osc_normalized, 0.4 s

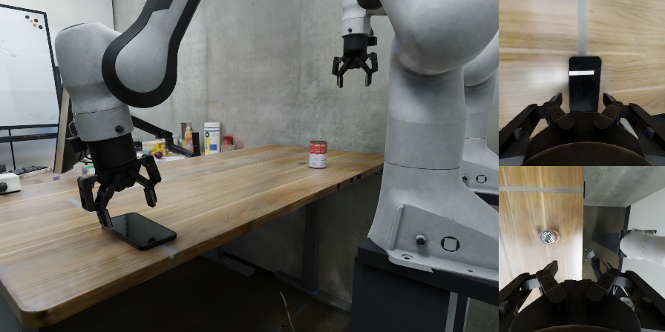R 325 -255 309, -2 -1 -100, -100 -1 2, 85. L 436 518 46, -1 -19 -98, -3 -98 19, 85. Camera -109 817 256, 63 -75 -20, -77 -64 0

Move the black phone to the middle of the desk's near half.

[0.000, 0.000, 0.000, 0.000, 0.000, 0.000, -1.00, -0.003, -0.050, -0.082, -0.003, 0.001, 0.003, -1.00]
